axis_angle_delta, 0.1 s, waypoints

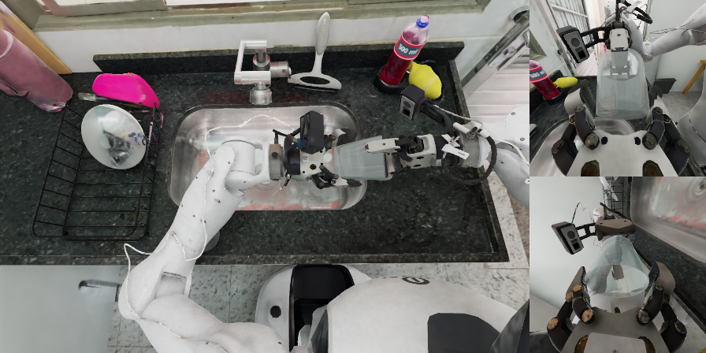R 355 20 410, 1 95 -32, -1 -32 -95, 103. L 355 40 402, -2 -100 8, -100 2 0, 88. Camera 144 200 924, 32 4 -95, 1 -100 -4

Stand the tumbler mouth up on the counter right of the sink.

right position: 0.0 0.0 0.0; rotation: 0.45 0.22 0.87 0.2; gripper: 6.2
left position: 0.0 0.0 0.0; rotation: 0.40 0.91 0.14 0.4; gripper: 4.7
